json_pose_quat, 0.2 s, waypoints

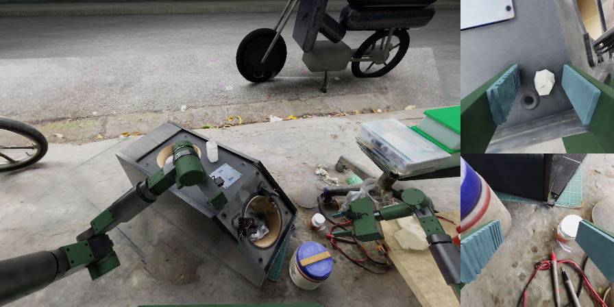R 527 -435 165, 17 63 -76, 95 -32 -5, 79. L 533 44 342, 16 -22 -96, -81 -58 0, 45. Base. Camera 140 -3 933, 73 -1 -69, -1 -100 0
{"right": {"position": [0.527, -0.435, 0.165], "rotation": [0.220, -0.766, -0.542, -0.267], "gripper": 0.079}, "left": {"position": [0.533, 0.044, 0.342], "rotation": [0.061, 0.882, -0.452, 0.120], "gripper": 0.045}, "base": [0.000, 0.000, 0.000]}

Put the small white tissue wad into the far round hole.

{"right": {"position": [0.554, -0.453, 0.131], "rotation": [0.171, -0.821, -0.482, -0.255], "gripper": 0.080}, "left": {"position": [0.533, 0.043, 0.342], "rotation": [0.066, 0.881, -0.452, 0.122], "gripper": 0.046}, "base": [0.000, 0.000, -0.001]}
